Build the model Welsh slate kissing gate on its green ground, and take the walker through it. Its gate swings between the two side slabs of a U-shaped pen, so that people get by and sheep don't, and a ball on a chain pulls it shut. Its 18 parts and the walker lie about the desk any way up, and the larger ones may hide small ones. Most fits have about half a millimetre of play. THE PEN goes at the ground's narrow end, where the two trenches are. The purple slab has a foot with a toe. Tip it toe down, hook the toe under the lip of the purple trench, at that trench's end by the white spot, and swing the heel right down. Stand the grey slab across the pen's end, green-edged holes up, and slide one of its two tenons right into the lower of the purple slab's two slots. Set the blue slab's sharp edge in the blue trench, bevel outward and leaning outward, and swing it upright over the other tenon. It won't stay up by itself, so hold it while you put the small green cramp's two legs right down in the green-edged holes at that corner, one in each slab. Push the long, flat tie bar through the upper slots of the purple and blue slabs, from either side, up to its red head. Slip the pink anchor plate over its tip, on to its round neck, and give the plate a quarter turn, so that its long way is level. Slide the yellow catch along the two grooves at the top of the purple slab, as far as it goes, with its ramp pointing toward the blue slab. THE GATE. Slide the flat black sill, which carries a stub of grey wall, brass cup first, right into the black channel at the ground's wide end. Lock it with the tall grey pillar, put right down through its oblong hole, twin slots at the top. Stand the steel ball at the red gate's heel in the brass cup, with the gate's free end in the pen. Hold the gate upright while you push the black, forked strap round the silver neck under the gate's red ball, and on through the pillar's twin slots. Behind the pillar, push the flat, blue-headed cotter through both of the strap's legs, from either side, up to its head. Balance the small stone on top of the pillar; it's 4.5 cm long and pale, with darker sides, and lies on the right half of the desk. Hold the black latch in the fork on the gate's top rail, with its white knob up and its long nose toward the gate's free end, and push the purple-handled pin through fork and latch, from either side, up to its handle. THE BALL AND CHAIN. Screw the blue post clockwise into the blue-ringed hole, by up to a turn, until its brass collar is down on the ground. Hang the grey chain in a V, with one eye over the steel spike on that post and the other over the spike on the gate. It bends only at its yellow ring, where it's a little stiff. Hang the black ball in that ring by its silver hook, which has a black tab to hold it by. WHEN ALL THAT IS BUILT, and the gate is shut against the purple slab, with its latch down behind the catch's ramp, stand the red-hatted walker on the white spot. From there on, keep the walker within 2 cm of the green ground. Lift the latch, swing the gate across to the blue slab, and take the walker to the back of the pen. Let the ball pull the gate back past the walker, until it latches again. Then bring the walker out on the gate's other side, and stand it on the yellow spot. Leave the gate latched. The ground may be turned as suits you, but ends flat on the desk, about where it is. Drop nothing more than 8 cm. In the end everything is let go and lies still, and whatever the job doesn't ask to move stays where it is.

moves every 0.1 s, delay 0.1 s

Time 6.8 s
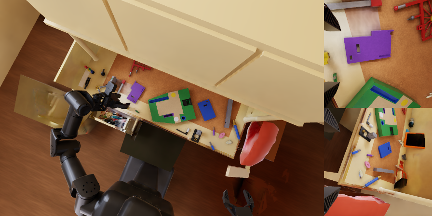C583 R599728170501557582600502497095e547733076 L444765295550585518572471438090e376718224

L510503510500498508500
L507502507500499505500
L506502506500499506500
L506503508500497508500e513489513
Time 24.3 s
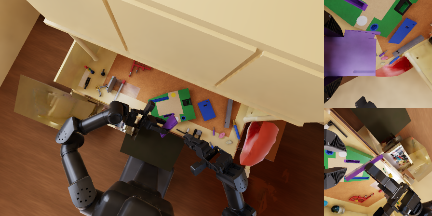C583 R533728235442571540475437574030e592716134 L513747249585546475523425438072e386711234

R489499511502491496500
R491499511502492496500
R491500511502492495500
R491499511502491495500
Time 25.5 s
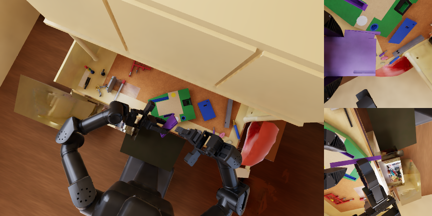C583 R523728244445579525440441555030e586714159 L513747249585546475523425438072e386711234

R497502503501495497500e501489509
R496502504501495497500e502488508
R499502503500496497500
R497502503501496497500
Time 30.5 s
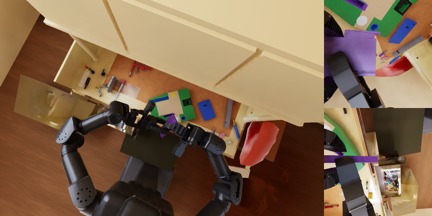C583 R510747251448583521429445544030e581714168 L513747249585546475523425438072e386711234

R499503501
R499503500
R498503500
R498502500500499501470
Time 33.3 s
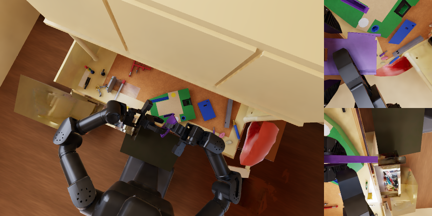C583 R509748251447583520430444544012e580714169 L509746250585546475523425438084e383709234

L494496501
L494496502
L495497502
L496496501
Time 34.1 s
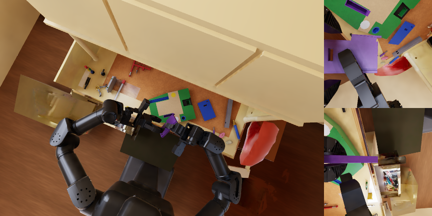C583 R509748251447583520430444544012e580714169 L506744251585546476523425438084e381707233

L497497501
L496497501
L497498501
L497497501
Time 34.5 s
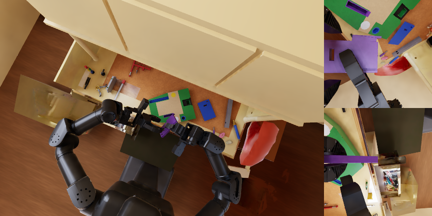C583 R509748251447583520430444544012e580714169 L505743251586546476523425438084e380707233

L497497501
L496497501
L496498501
L497498501
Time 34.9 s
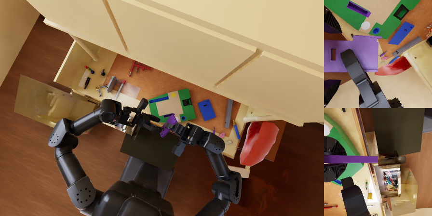C583 R509748251447583520430444544012e580714169 L504743251586546475523425438084e379706232

L498498501
L499498501
hold
hold
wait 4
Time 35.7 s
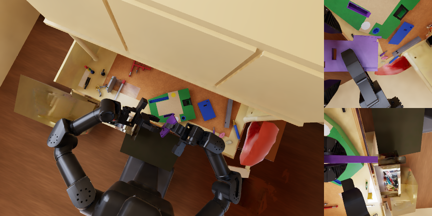C583 R509748251447583520430444544012e580714169 L503742251586546475523425438084e379706232

L498501500503500503500
L496502500506501505500
L493503500509502508500
L490506501512501511500
L489506501512501510500
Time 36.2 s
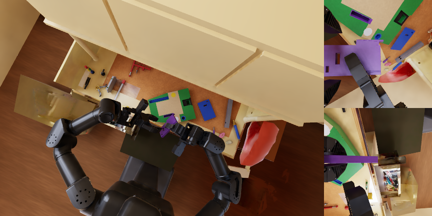C583 R509748251447583520430444544012e580714169 L501744252580556480529434431084e379704233

L489507499510502509500
L489507500509502508500
R500501500498501500490 L489506500508502507500
R500501501495503501490 L488507501508501507500
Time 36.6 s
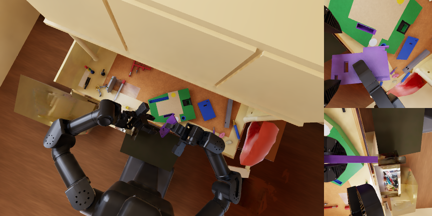C583 R509748251447583520430444544012e580714169 L496746252572568488535449421084e378701234

R499501502494503501490 L488508501509501508500
R499501502497502501490 L492505500506501505500
R499501503495503501490 L492505499505501505500
R500503503491505502490 L488508501507501507500
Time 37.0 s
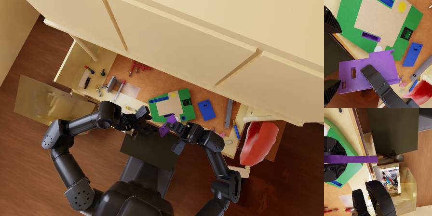C583 R509749252446583517433446551012e579714170 L492749253565576495539461416084e378699233

R499503504490506502490 L488507500508502508500
R500502503494504501490 L492504500506501505500
R498502505493504502490 L493504499507501505500
R497504508489506503490 L489508501509501508500
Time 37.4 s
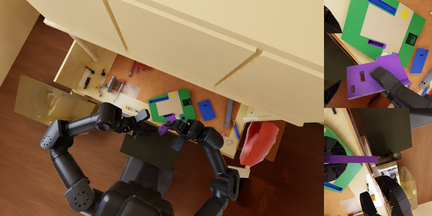C583 R509750253445583511438451561012e577715173 L487751254557582502541474412084e378698234

R497504508490506502490 L491506499508502508500
R497504509490506502490 L494504499508502507500
R496504511488507503490 L494504499509502508500e508503505
R497503509490505502490 L496503498506502506500e507504504
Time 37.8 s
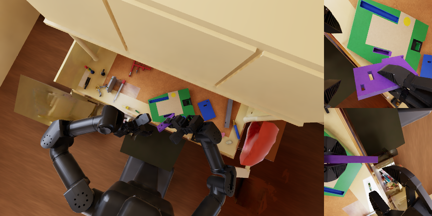C583 R507751256442582504446458573012e573715177 L483754255547587513542491410084e379697235

R498503509491505502490 L499502498503501503500
R498503510490506502490 L498502500503500503500
R497504509490506502490 L499502498503501503500
R498502505494503501490 L500501498502501502500
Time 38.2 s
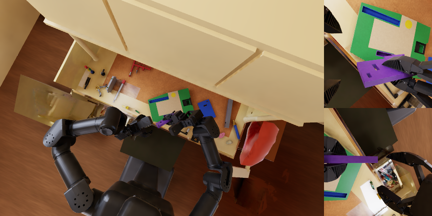C583 R506752260439580497454468582012e568714182 L482754255542589518541499409084e381698236

R499501505494503501490e497490507 L501501498
R498501507492504502490e496488509
R499503508492505501490
R498503506493504501490
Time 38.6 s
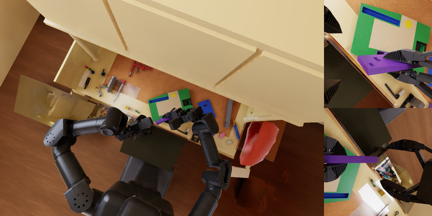C583 R505753263437577493459475588012e566711185 L482754254541589519541500409084e381698236

R499501503496502501490
R499501503495503501490
R499501503493504501490e496491507
R498501504493504501490e495490508
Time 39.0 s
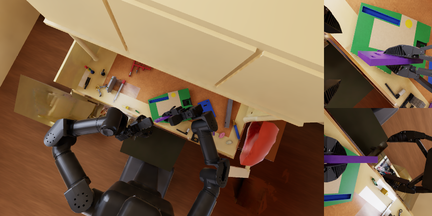C583 R504754264435575490464481591012e563710187 L482755254541589518541500409084e381698236

R501502505494503500490
R499502503495503501490
R499501502497502501490
R500501501496502501490
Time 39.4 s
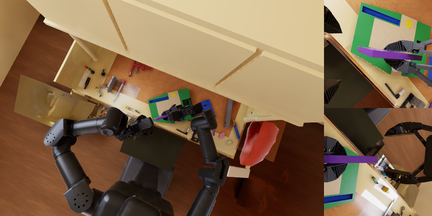C583 R504754266433574488469487594012e561708190 L482755254541589518540500409084e381698236

R499501501495502501490e496492506
R499501502495503501490e496491506
R501502502495502500490
R500502502495502501490
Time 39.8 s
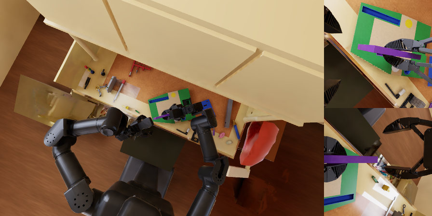C583 R504755267431571485472493596012e560706191 L482755254541589518540500409084e381698236

R499501501496502501490
R500501501497502500490
R500501500
R499502500498500500490
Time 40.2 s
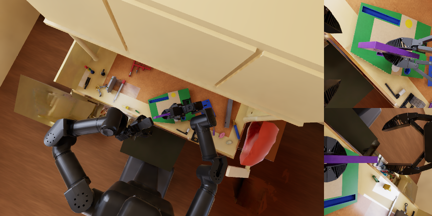C583 R504756267430570484475497597012e557706192 L482755254541589518540500409084e381698236

R499502500498501501490e498494503
R499502500498501501490e499493503
R504504500498501499490
R502503500
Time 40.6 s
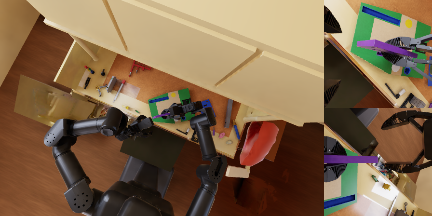C583 R503757268429569484476499597012e557705193 L482755254541589518540500409084e381698236

R499501499498500500490
hold
hold
hold
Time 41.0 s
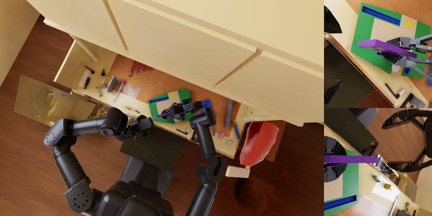C583 R503757268429569483477500597012e556705194 L482755254541589518540500409084e381698236

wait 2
R499500499
R498500498
R498500497
R499500498
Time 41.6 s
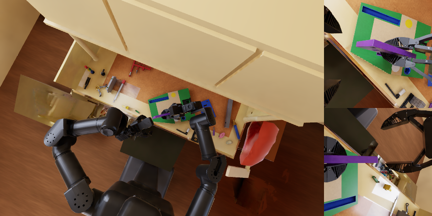C583 R503757267429569482477501597012e556705193 L482755254541589518540500409084e381698236

R499500498
Re506497498
Re505497499
R502501500
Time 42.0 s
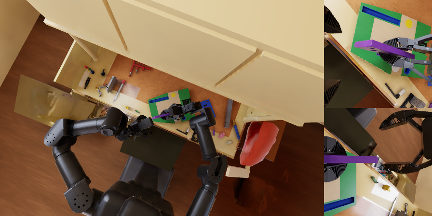C583 R502757267429568482477501597012e557704193 L482755254541589518540500409084e381698236

hold
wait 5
R501502500
R501502500501500501490
R500503500
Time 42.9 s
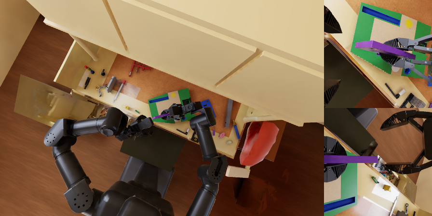C583 R502757267429568483477500597012e558704193 L482755254541589518540500409084e381698236

R500504499
R500503500
R499503500
R498503499
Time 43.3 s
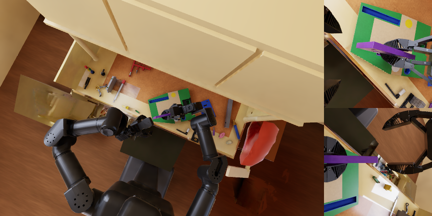C583 R503758267429568483477500597012e558704193 L482755254541589518540500409084e381698236

R498504499
R498504499
R498504499
R498505499
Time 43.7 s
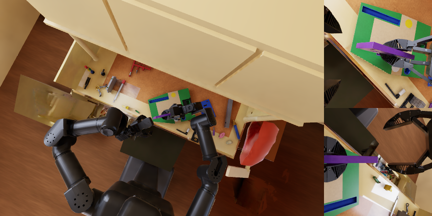C583 R503759267429568483477500597012e557705193 L482755254541589518540500409084e381698236

R498506499
R498505500e499497501
R499504500e500497501
R500503500
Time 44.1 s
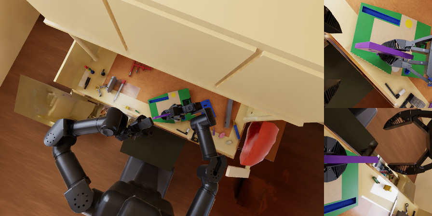C583 R502760267428567483477500597012e557705193 L482755254541589518540500409084e381698236

R500502500
hold
hold
hold
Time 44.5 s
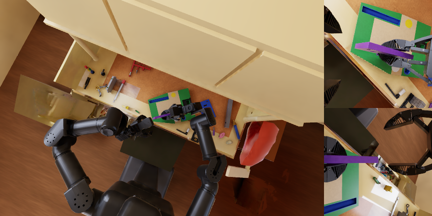C583 R502760266429568483476500597012e557704193 L482755254541589518540500409084e381698236

R500496500
R500492500
R500492500
R499494500
R498497500
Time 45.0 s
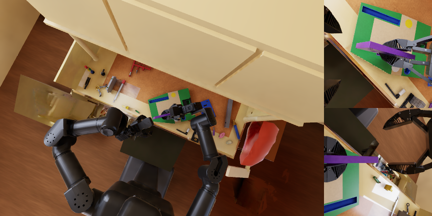C583 R503759267429568483477500597012e558703193 L482755254541589518540500409084e381698236

R498497499
R499497499
R499497499
R500498500
hold
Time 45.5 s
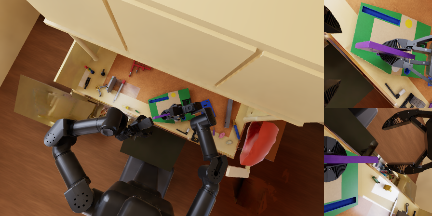C583 R502758267429568483477500597012e558703193 L482755254541589518540500409084e381698236

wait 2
R500499500
R500499500499500501490
R500498500499500502490
hold
R498500499500500502490
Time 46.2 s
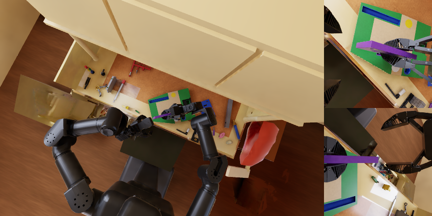C583 R503757267428567483477500597012e557703193 L482755254541589518540500409084e381698236

R498500499499500503490
hold
R499500500499500502490
hold
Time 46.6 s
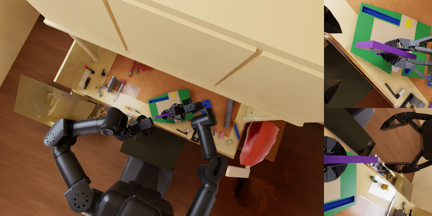C583 R503757267426565482477500597012e557704193 L482755254541589518540500409084e381698236

R499499499500500502490
R500500499
R501502500
R501503500
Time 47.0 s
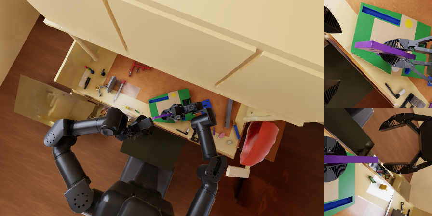C583 R502757267425564482477500597012e557704193 L482755254541589518540500409084e381698236

R500502500
R499502500
R500503500
R500503500
